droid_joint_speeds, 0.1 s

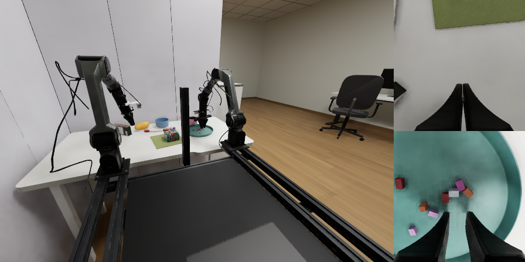R joints 7 115 -67 -2 45 -12, 351 -268 31, -2 0 -100, 33 -94 0, 19. L joints -3 101 -65 -16 60 90, 314 219 135, -1 -26 -97, -100 -5 2, 0. Camera -613 165 442, 85 -34 -39, -37 -93 0

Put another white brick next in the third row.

[0.01, 0.05, 0.00, 0.00, -0.04, 0.01, 0.82, 0.00, 0.00, 0.00, 0.00, 0.00, 0.00, 1.00]
